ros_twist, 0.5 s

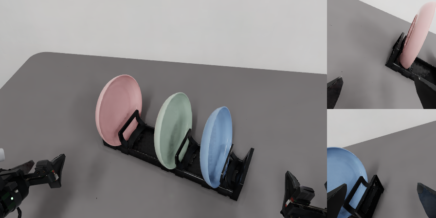R 241 -267 183, 95 17 -28, 7 -94 -32, 86. L 241 273 130, 92 -11 -38, 5 -92 39, 86. Camera -45 -35 632, 69 10 -71, 15 -99 0

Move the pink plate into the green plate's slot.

right_twist: {linear: {x: -0.002, y: 0.137, z: -0.014}, angular: {x: -0.33, y: 0.12, z: -0.01}}
right_gripper: {position: 0.068}
left_twist: {linear: {x: 0.045, y: -0.042, z: 0.018}, angular: {x: 0.20, y: 0.04, z: -0.03}}
left_gripper: {position: 0.070}
